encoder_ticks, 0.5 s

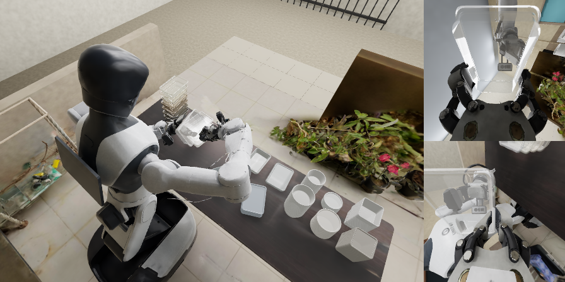R joints -126 29 124 -107 72 -2 61, 334 -146 350, -14 81 -57, 10 -56 -82, 6. L joints 80 -84 -59 -96 146 21 52, 325 -84 377, 14 -80 58, 10 -57 -82, 102. Camera -189 -639 1263, 46 37 -80, 62 -78 0
611,2373,3454,826,2869,2026,2740,6,2964,1092,1375,951,3711,2286,2638,102

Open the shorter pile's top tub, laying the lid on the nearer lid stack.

616,2366,3450,835,2866,2025,2756,0,2963,1090,1377,949,3713,2284,2635,60
